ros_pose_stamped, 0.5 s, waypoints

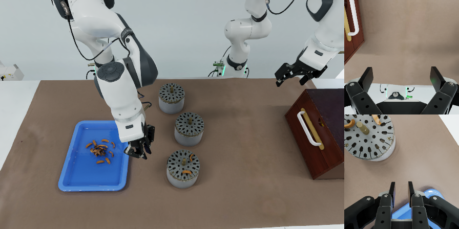R 705 -134 185, 19 19 -96, 80 -60 4, 23. L 518 393 330, -14 0 -99, 4 -100 0, 88. Camera 1037 -77 865, -59 5 -80, 5 100 3
right_pose: {position: {x: 0.7046, y: -0.1338, z: 0.1854}, orientation: {x: -0.885, y: -0.446, z: -0.130, w: 0.041}}
right_gripper: {position: 0.0231}
left_pose: {position: {x: 0.5177, y: 0.3933, z: 0.3302}, orientation: {x: -0.997, y: -0.020, z: 0.072, w: 0.001}}
left_gripper: {position: 0.0876}

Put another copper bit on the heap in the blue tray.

right_pose: {position: {x: 0.7407, y: -0.0582, z: 0.1830}, orientation: {x: -0.915, y: -0.364, z: -0.160, w: 0.066}}
right_gripper: {position: 0.0227}
